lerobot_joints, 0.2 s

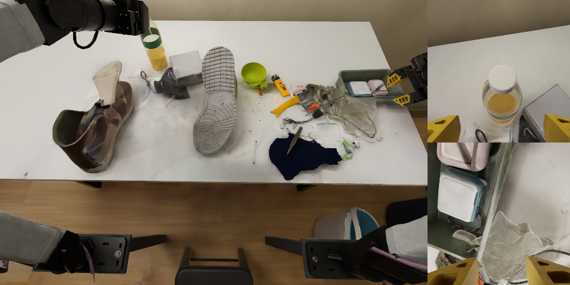R joints -24 112 94 -62 -9 47, 388 -452 111, 23 7 -97, -91 -34 -24, 32. L joints -11 102 85 -19 -1 -1, 509 209 221, 79 -15 -59, -18 -98 1, 58. Camera 57 2 542, 39 1 -92, 2 -100 -1
{"right_j1.pos": -23.9, "right_j2.pos": 112.4, "right_j3.pos": 94.2, "right_j4.pos": -61.6, "right_j5.pos": -8.9, "right_j6.pos": 46.5, "right_grip.pos": 34, "left_j1.pos": -11.4, "left_j2.pos": 102.0, "left_j3.pos": 84.8, "left_j4.pos": -19.0, "left_j5.pos": -0.8, "left_j6.pos": -0.9, "left_grip.pos": 62}

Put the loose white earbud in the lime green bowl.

{"right_j1.pos": -21.1, "right_j2.pos": 107.4, "right_j3.pos": 89.7, "right_j4.pos": -67.1, "right_j5.pos": -5.0, "right_j6.pos": 41.3, "right_grip.pos": 35, "left_j1.pos": -11.4, "left_j2.pos": 102.0, "left_j3.pos": 84.8, "left_j4.pos": -19.0, "left_j5.pos": -0.8, "left_j6.pos": -0.9, "left_grip.pos": 62}
